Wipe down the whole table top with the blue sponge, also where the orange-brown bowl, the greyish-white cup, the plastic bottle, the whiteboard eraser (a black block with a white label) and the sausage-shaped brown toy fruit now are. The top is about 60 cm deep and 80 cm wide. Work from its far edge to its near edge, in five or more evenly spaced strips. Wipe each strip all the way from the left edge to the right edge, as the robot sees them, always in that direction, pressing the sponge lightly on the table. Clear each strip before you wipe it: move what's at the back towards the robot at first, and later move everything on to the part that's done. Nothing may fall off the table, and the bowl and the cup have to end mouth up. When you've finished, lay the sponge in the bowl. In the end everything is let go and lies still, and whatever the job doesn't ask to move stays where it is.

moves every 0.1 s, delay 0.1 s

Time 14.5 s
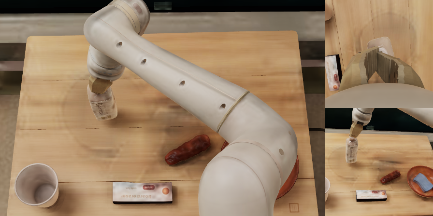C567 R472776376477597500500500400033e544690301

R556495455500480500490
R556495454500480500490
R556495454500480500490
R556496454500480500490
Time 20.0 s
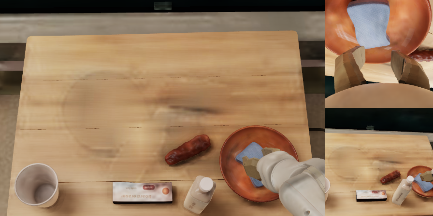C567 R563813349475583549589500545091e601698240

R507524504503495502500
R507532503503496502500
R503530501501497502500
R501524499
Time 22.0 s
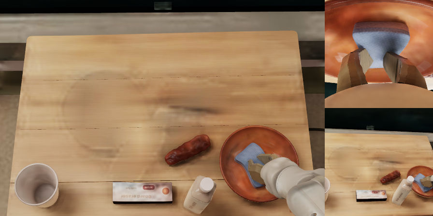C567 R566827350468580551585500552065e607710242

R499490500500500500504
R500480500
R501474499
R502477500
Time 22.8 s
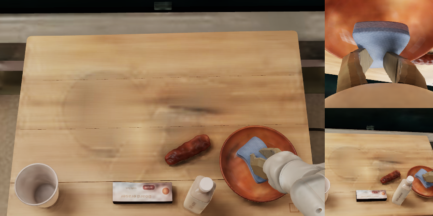C567 R566817351468580551585500552065e605704239

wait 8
R498490502
R496481503
R481474519
R466473532500501500500
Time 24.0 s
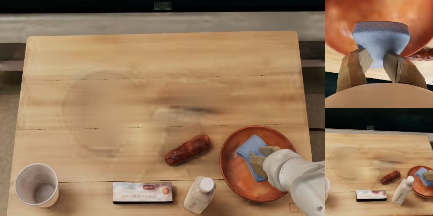C567 R564812352469580551586501551065e603702242

R449481545
R444491548501500499500
R442502548
R442506548501500499500
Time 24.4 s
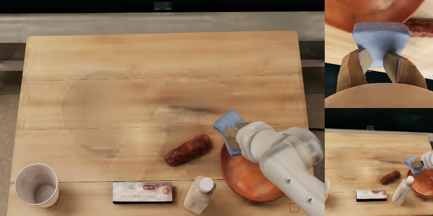C567 R545806370470580552587500549065e595700258

R442509548
R440510546500500500500
R439511545
R438511543
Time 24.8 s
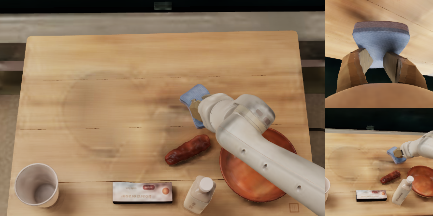C567 R523809389472580553588500547065e583704280

R437511541499500500500
R436511539500501500500
R433512537
R432512534500500500500
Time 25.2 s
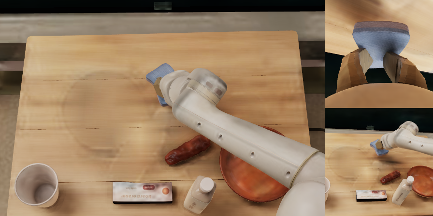C567 R500812405473580554589500546065e567711298

R431512532499501500500
R430512530
R429512527500500500500
R428512525500501500500
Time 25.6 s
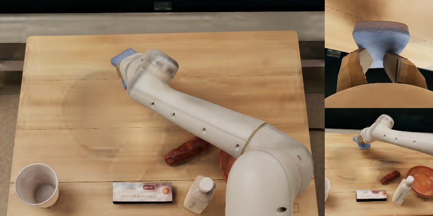C567 R478815416474580554590500544065e550717311

R427512522
R426511520500500500500
R426512518500501500500
R425512517
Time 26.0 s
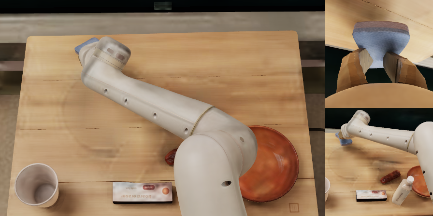C567 R449818428475580555591500541065e524727322

R425514516500501500500
R426516516
R430520513
R435524512500500499500
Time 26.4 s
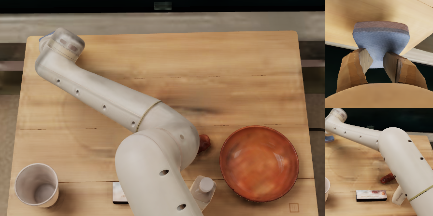C567 R422822435475580555592501540065e498738325

R454525507
R467525502
R485519501
R492514500
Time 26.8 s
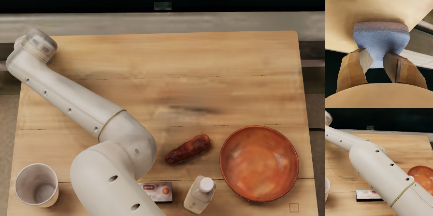C567 R409830438476580555592500539065e481750324

R497508499
R498505499
R498504498
R498504498
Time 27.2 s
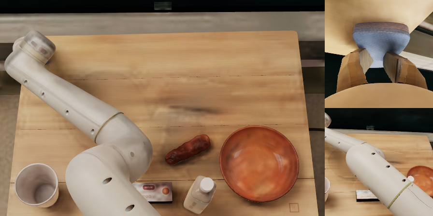C567 R409831439476579556592500539065e480752324

R498504498
R498504498
R498504498
R498504498
R499503498
R499503499
R499503498
R499503498
R499503498
R499503498
R499503498
R499503498
R509503498499502500500
R519502498499503500500
R543502499499505500500
R564502502499507500500
R579502504498509499500
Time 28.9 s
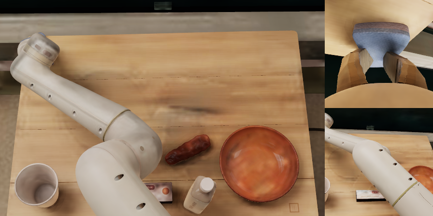C567 R418831437477579557594501535065e489747325

R583503505499509498500
R581503504499509498500
R581503503499509499500
R581503503499509499500
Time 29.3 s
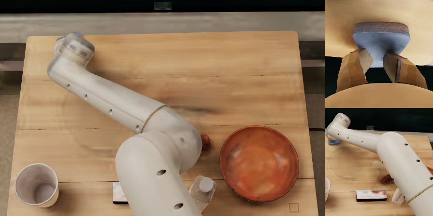C567 R445831438484579559597501525065e508739326

R581503502499510498500
R581503502499510498500
R580503501499509499500
R581503502499509499500
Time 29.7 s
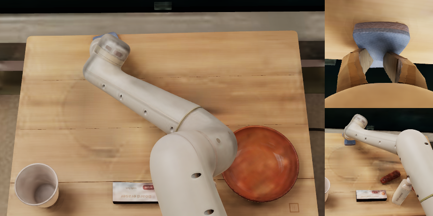C567 R471831439490580560599502514065e524735324

R581503501499509499500
R580503501500510499500
R582503500500510498500
R582503500499509498500
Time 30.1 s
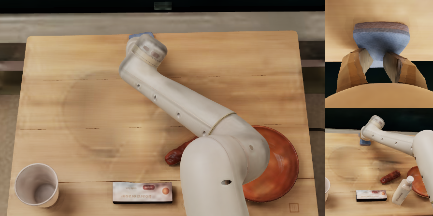C567 R493831439495579561600502505065e537734321

R582503500499509498500
R582503500499510499500
R581503499499510499500
R580503499499509499500
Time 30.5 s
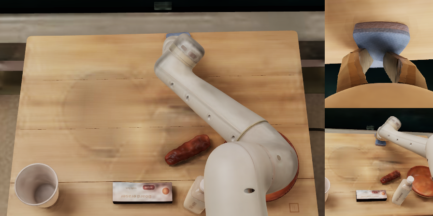C567 R523831440503580560600501493065e549733317

R579503499499509499500
R579503499500510499500
R578503498500509499500
R577503497499509499500
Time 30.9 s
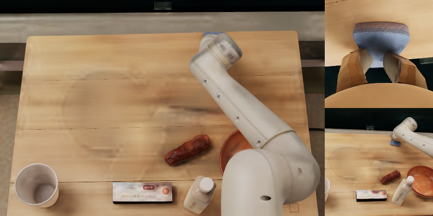C567 R550831440510580560598501482065e558736313

R578503497499510499500
R577503497499509499500
R576503497499509499500
R575503496499509499500
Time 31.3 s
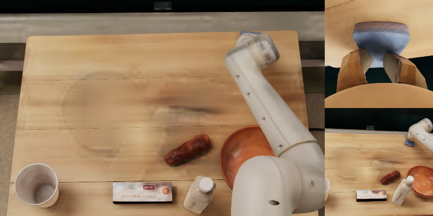C567 R577831441516580558596501471065e563742311

R572504497499509499500
R556503496500507499500
R539504496500505499500
R520502497
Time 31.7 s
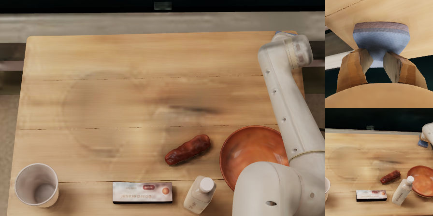C567 R597831441522580557593501463065e565749310

R511502497
R504501498
R504501498
R503501498
R503501498
R503501498
R503501498
R502501499
R502501499
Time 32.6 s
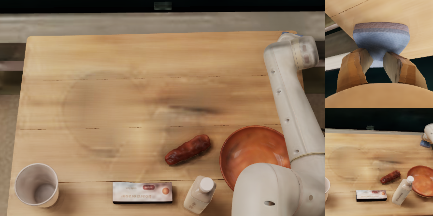C567 R600831440523580556593500462065e565751310

hold
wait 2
R496493499
R491485498500499500500
R468478497500496501500
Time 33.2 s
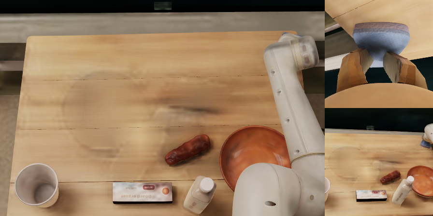C567 R599831438523580555593499462065e566747310

R448472498501493501500
R433473499502492501500
R432475499503492500500
R429480499502491500500
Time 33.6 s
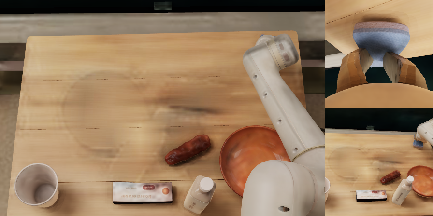C567 R580827435519581556595499469065e567735308

R428482499502491501500
R424484499502491501500
R424485498502491501500
R423486498502490501500
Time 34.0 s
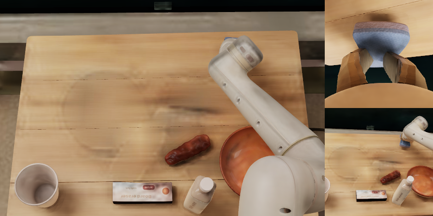C567 R551824432511581557598500481065e562726309

R424487498502490500500
R423487498502491500500
R422488497502491501500
R422488496502491501500
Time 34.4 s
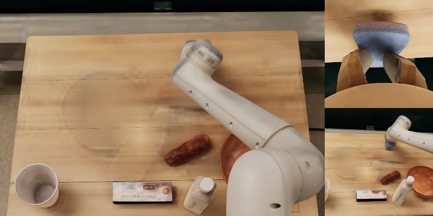C567 R523823429505581559600499492065e554721312

R423489496501491501500
R422490496501490501500
R422490495502490501500
R422491494502491501500
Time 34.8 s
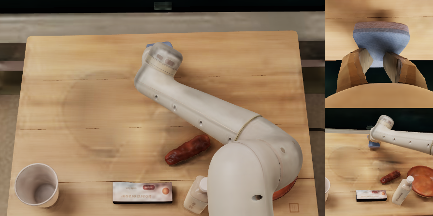C567 R500823426499581559600500502065e545720315

R422491494501491501500
R421492494501491501500
R421492495502491501500
R421493494502491501500
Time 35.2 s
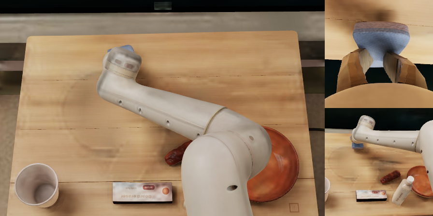C567 R469823423492581558599499515065e531721320

R421495493501491501500
R421495493501491501500
R421495492501491502500
R422497491501491501500
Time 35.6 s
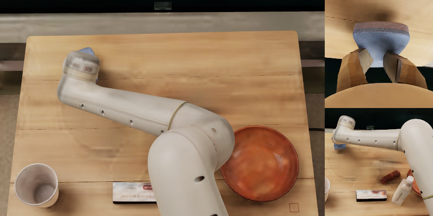C567 R442823420485581557597500526065e515724323

R423499491501491501500
R428504491501492501500
R434507492500492501500
R451510494500494501500
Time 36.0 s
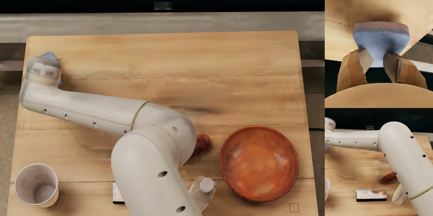C567 R420826417480581556594499535065e501728324

R466510497501496502500
R481507499
R488502501
R491499500
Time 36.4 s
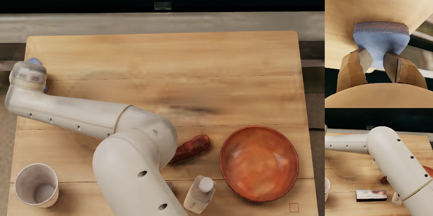C567 R410831416477581555592500538065e493733325

R492498499
R492497499
R492497499
R492497499
R493498498
R496498499
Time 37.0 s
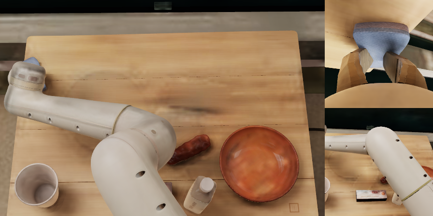C567 R409831416477580555592500539065e492733325

R498498499
R498498500
R499499500
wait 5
R510502500500502500500
R520504501
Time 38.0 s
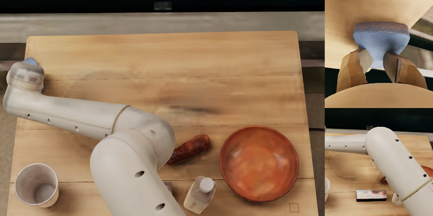C567 R408831416476580555592501539065e494732325

R544504502500505499500
R565504504500508499500
R578504506500509498500
R581505505499509498500
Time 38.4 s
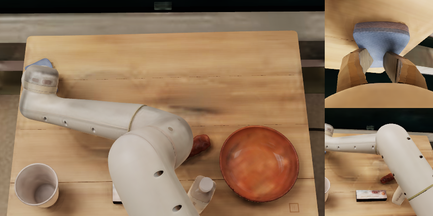C567 R425830416479579557595501532065e505729324

R581505504499509498500
R581505504500509499500
R580505504500509499500
R581505503499509498500
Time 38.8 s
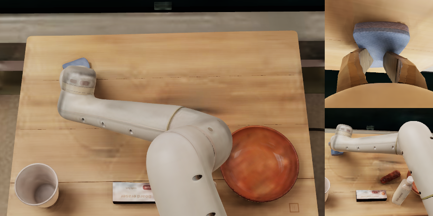C567 R451830417485579559597502522065e522725322

R581505503499509498500
R581505502499510498500
R582505502500510498500
R582505502500509498500
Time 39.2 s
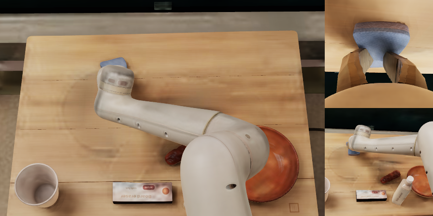C567 R474831417491580560599502513065e536722319

R582506501499509498500
R582506501499510498500
R581506500499510499500
R582506499499510499500
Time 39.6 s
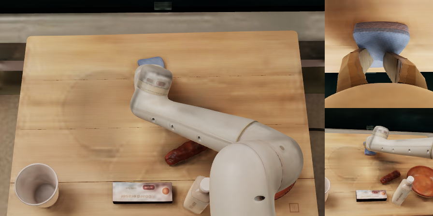C567 R503831419498579561600502501065e551720313

R583506498499509498500
R583506498499509498500
R584506499499510498500
R583506498499510498500e524500487
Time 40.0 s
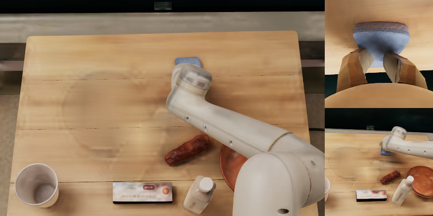C567 R531831419505579561600501490065e561720307

R580506498499510499500e522501487
R581505497499509498500
R583507496499510498500
R579507496499510499500
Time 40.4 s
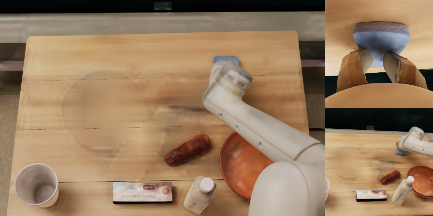C567 R557831420511579560598501479065e569720303

R578506497499509499500
R579506496499509499500
R578507495499509499500
R576507495499509499500
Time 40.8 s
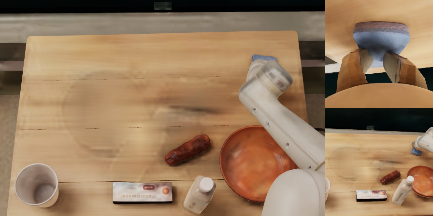C567 R581830421517579558596502471065e575723300

R559506494499507499500
R543504494498506499500
R524503495498503499500
R513503495
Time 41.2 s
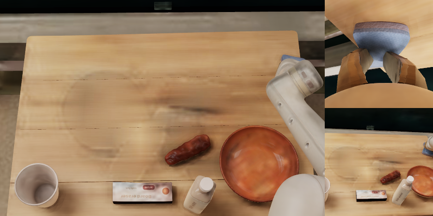C567 R599831420521580556593501463065e579727298

R507503496
R506502496
R506502497
R506502497
R506502497
R504502498
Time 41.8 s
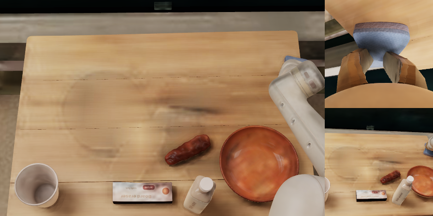C567 R600831420522580556593500463065e579728298

R503502498
R502501499
R502501499
R501501499
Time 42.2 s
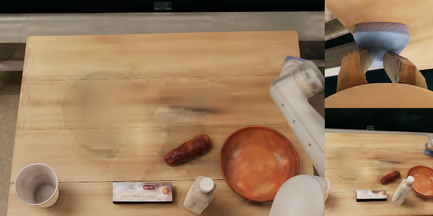C567 R601831419522580556593500463065e579727298

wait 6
R496493499
R491486498
R467479497501496501500
R444473499502493501500
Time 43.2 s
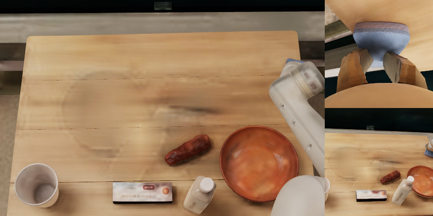C567 R598830416523581554593499463065e579724297

R430474500502491501500
R426478500502491501500
R422484499502491501500
R422486499502491501500
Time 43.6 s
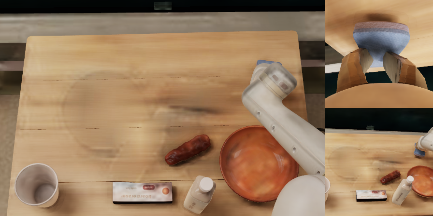C567 R573825413517581556596499473065e575715296

R422487499502490501500
R421487498502490501500
R421488497501490501500
R421489497501490501500
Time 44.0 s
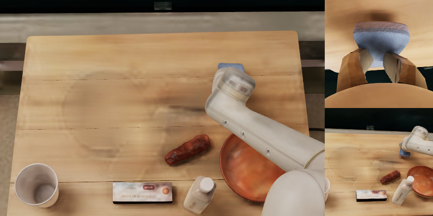C567 R549824410511581558598499483065e570711298

R421489497502491501500
R420490496502491501500
R419490496501490501500
R419491495501490501500
